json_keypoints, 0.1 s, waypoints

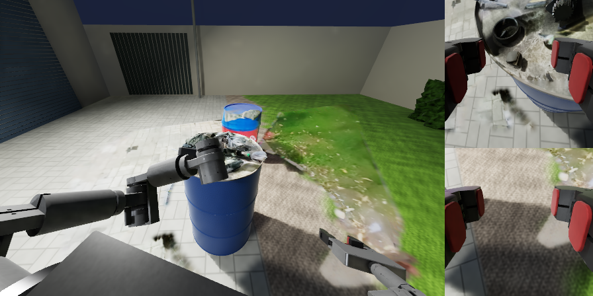R 705 -416 657, 74 -2 -67, -1 -100 2, 106. L 699 347 948, 58 41 -70, 35 -90 -24, 106. Base. Head 18 33. Camera 127 16 1470, 80 26 -54, 31 -95 0
{"right": {"points": [615.7, -414.0, 737.2, 705.4, -353.2, 655.8, 704.7, -479.1, 658.4]}, "left": {"points": [628.9, 297.1, 1031.8, 720.8, 289.8, 932.5, 676.6, 403.8, 963.1]}, "base": [0.0, 0.0, 0.000], "head": [0.314, 0.574]}

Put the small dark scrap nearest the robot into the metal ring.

{"right": {"points": [615.7, -414.1, 737.3, 705.5, -353.1, 656.2, 704.7, -479.1, 658.4]}, "left": {"points": [615.8, 304.3, 1011.9, 707.8, 296.1, 912.8, 664.4, 410.3, 942.8]}, "base": [0.0, 0.0, -0.001], "head": [0.310, 0.571]}
